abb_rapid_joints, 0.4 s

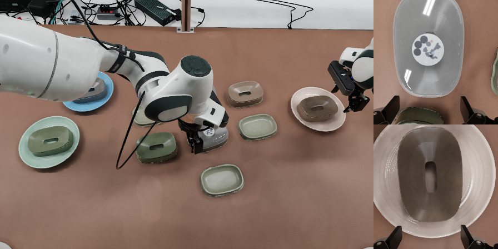R joints -17 24 12 -125 -12 149 -97, 557 -567 43, 1 -2 -100, 98 20 0, 88. L joints -36 42 -22 -97 20 133 0, 390 -10 39, -1 2 -100, -92 -38 0, 88. Camera 0 0 802, 51 0 -86, 1 -100 1
T_ROB_R: MoveAbsJ [-16.9,24.5,12.3,-125.4,-11.7,148.8,-96.9], vmax, fine, tool0;
T_ROB_R: g_MoveTo 87.8;
T_ROB_L: MoveAbsJ [-36.3,42.1,-21.5,-97.5,20.0,133.2,0.3], vmax, fine, tool0;
T_ROB_L: g_MoveTo 88.4;

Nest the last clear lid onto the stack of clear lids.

T_ROB_R: MoveAbsJ [-18.8,21.6,14.0,-125.0,-8.7,145.1,-100.9], vmax, fine, tool0;
T_ROB_R: g_MoveTo 88.4;
T_ROB_L: MoveAbsJ [-36.5,43.1,-21.4,-96.5,20.5,134.5,0.2], vmax, fine, tool0;
